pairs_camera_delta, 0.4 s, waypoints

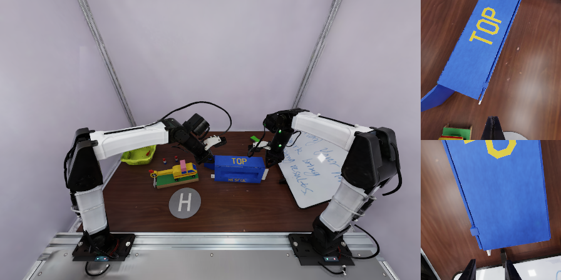R 270 108 667, -14 80 59, 31 -53 79, 30. L 6 93 635, 56 56 61, 30 55 -78, 0. Camera 651, -1 -78 -63

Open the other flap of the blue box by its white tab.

R: position x=+11 y=-5 z=-1 rotation rx=-1.6 ry=+26.8 rz=+17.1 grip=-2 | L: position x=+75 y=-18 z=+16 rotation rx=+4.6 ry=-3.7 rz=-6.5
